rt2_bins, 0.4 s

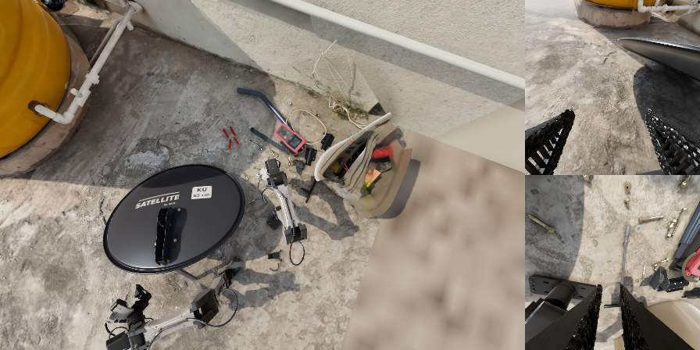R 154 -331 149, 4 -9 -99, 29 -95 10, 26. L 278 497 297, 83 -4 -55, -1 -100 4, 94. Camera 95 -166 1301, 12 -12 -99, -74 -68 0

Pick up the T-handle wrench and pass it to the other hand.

0 110 99 98 135 159 122 185 128 128 128 128 128 128 0
